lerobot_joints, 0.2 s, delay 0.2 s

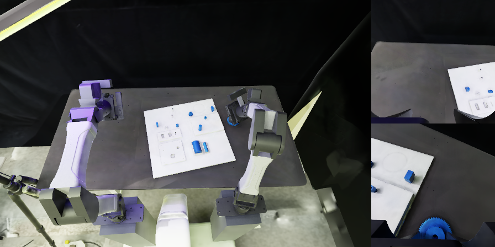R joints -14 108 65 -14 -27 -35, 421 -299 23, 58 32 -75, 48 -88 -1, 46. L joints 0 72 73 -42 1 0, 337 248 234, 75 -1 -66, -1 -100 0, 73. Camera -196 -26 926, 56 -2 -83, -6 -100 -2
{"right_j1.pos": -14.3, "right_j2.pos": 107.8, "right_j3.pos": 65.1, "right_j4.pos": -14.4, "right_j5.pos": -27.2, "right_j6.pos": -34.8, "right_grip.pos": 63, "left_j1.pos": 0.1, "left_j2.pos": 72.1, "left_j3.pos": 73.0, "left_j4.pos": -42.1, "left_j5.pos": 0.6, "left_j6.pos": 0.2, "left_grip.pos": 99}

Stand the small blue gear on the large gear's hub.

{"right_j1.pos": -14.3, "right_j2.pos": 100.5, "right_j3.pos": 65.9, "right_j4.pos": -21.8, "right_j5.pos": -27.1, "right_j6.pos": -34.7, "right_grip.pos": 47, "left_j1.pos": 0.1, "left_j2.pos": 72.1, "left_j3.pos": 73.0, "left_j4.pos": -42.1, "left_j5.pos": 0.6, "left_j6.pos": 0.2, "left_grip.pos": 99}
